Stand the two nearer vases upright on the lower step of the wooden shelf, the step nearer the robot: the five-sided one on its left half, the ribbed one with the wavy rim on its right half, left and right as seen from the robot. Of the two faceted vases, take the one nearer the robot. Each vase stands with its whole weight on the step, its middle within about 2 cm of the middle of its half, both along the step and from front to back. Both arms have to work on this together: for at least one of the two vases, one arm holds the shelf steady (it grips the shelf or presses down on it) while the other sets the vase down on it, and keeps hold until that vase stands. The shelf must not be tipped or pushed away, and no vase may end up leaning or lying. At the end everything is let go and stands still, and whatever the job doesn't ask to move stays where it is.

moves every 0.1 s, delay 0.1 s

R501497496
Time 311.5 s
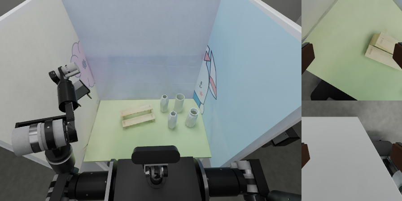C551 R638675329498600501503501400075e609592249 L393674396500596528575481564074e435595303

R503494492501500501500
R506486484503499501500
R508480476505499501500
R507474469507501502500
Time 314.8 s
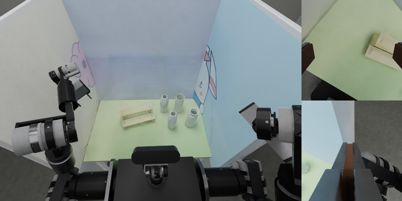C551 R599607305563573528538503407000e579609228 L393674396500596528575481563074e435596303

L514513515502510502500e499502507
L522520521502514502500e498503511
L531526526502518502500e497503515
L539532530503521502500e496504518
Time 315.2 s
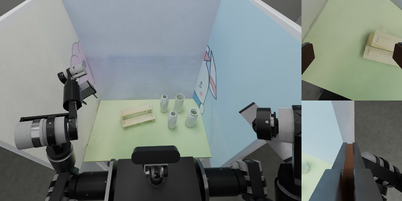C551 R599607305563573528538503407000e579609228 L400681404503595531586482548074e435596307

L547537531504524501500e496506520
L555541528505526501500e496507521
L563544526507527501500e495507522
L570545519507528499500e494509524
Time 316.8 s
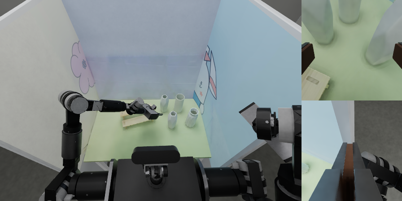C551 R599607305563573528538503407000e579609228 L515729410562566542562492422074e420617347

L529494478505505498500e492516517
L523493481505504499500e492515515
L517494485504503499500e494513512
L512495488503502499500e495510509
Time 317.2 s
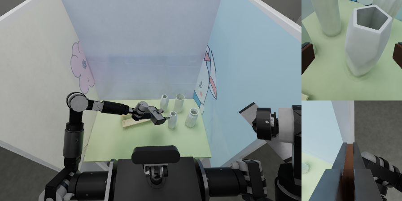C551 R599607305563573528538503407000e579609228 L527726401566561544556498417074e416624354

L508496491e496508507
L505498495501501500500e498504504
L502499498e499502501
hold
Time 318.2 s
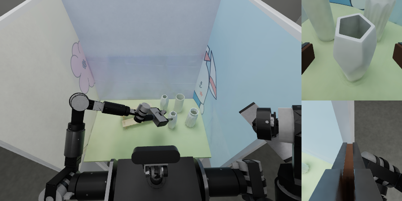C551 R599607305563573528538503407000e579609228 L531725399568559544554500416074e416628357

L507508503
L509509505
L509509505
L505506503e500510507
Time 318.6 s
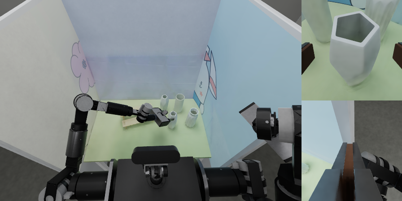C551 R599607305563573528538503407000e579609228 L535729401568559544554500416074e419631359

L506506503499501500500e500511507
L509508505
L509508506
L505505503
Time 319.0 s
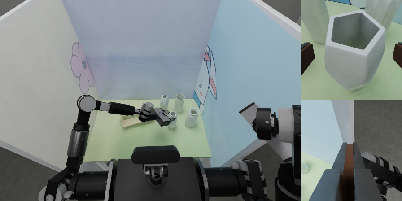C551 R599607305563573528538503407000e579609228 L538732403568559543554500416074e421636361

L505506503e502510505
L509508505e505513506
L507507503
L504504502
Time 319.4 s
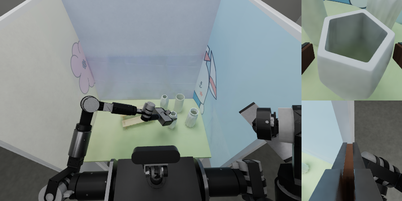C551 R599607305563573528538503407000e579609228 L541734405568559543554500416074e423639362

L504503502
L504503502
L504503502e499510506
L502502501500500500495e497509506
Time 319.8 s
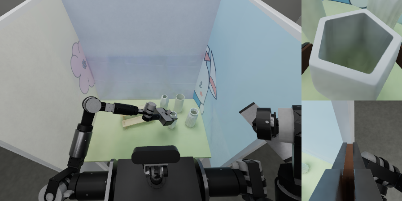C551 R599607305563573528538503407000e579609228 L542736406568559543554500416074e425640362

L500501500500500499495
L500500501500500500490
L500501500500500500490e503497497
L500499500501500500490
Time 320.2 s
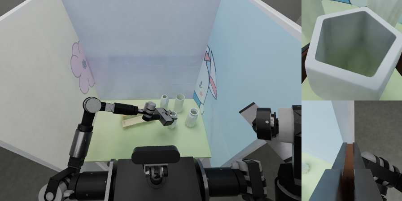C551 R599607305563573528538503407000e579609228 L543736406568559543554500416064e424643364

L501500499500500500490
L500500501500500500490
L500500500500500500495
L500500500500500500495
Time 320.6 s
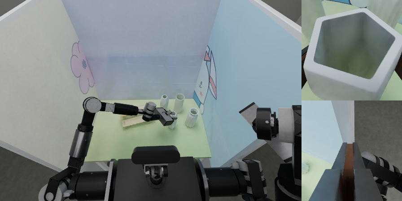C551 R599607305563573528538503407000e579609228 L543736406568559543553500415062e424642364

L500497500500500500495
L500494500500500500505
L500486500e497491496
L499480500e496486493
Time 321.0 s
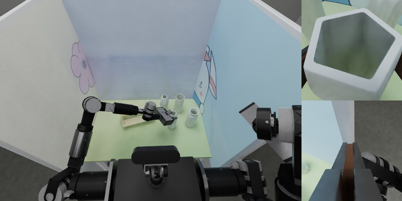C551 R599607305563573528537503407000e579609228 L543734406568559543553500415062e425639362

L498472497500498500500
L496466494
L492463487501494500500e490474485
L488461482501490500500e488475485
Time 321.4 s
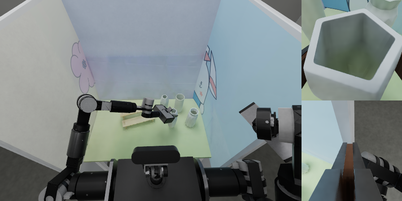C551 R599607305563573528537503407000e579609228 L541722403566560545557500418061e423629356

L489467476500490499500
L487473477500488500500
L490481480500491500500
L492486484500493500500e500489489
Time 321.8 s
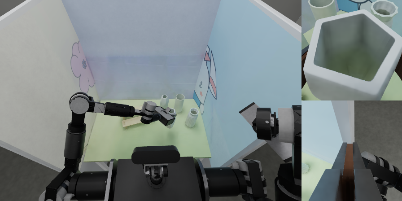C551 R599607305563573528537503407000e579609228 L536709394558560556570500428061e422619348

L496493492500496500500e499497497
L500498497
hold
hold
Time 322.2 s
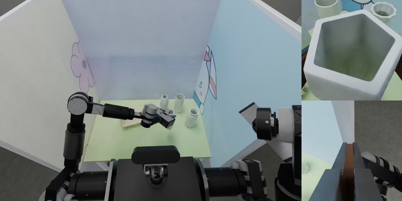C551 R599607305563573528537503407000e579609228 L534706391555559559573500432061e421617346

hold
L491503505500497500500e498499500
L468509516499489501500e491499503
L439516528497480502500e481499506
L416519534497474502500e473499508
L400518533499470502500e469500509
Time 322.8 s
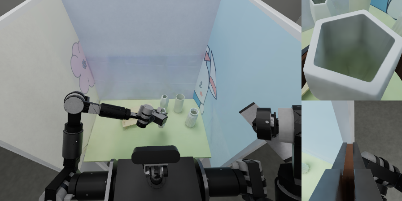C551 R599607305563573528537503407000e579609228 L514711399539562568587500451061e416616347

L393516527501469501500e467501509
L394512520502470500500e467502508
L406507512503473500500e470502507
L430503505503480500500e477503505
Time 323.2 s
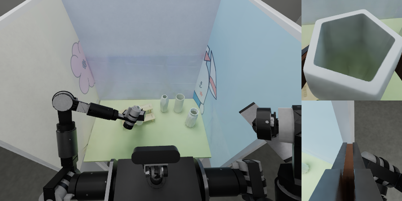C551 R599607305563573528537503407000e579609228 L467717409502561579600501496061e403617350

L459501502502489499500e486501503
L486501500501497499500e495500500
hold
hold
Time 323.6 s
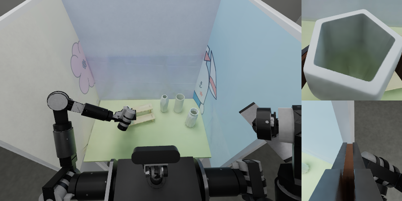C551 R599607305563573528537503407000e579609228 L452718410491558581599501510061e397617351

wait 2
R499500503e499500501
R496502514500497500500e498497506
R492504529499494500500e498493512
R486507542498492500500e497489519
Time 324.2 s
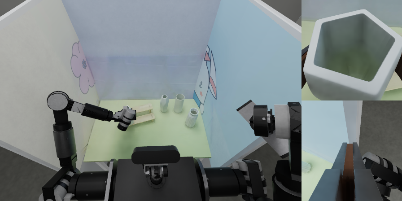C551 R598607308562573529539503408000e579608229 L452718410491558581599501510061e397617351

R480511554497489501500e495487525
R474517564497487503500e494485531
R467523572497485504500e494485536
R459531578497484506500e492485542
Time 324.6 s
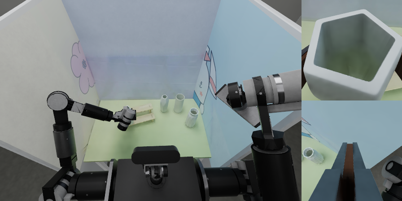C551 R587613335553575538557502418000e576602243 L452718410491558581599501510061e397617351

R453540580497484508500e492486547
R445547581497484511500e491488551
R438554579497485513500e490491556
R435560575497487515500e490494558
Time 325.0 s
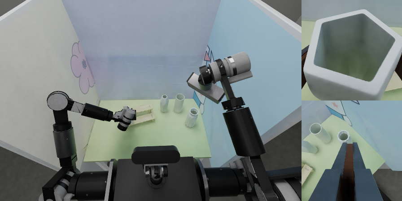C551 R563631371531583547575509435000e572597263 L452718410491558581599501510061e397617351

R430565570497489518500e490499561
R429567563497492520500e490503561
R431569557496495521500e490508561
R434569551496498522500e490512560
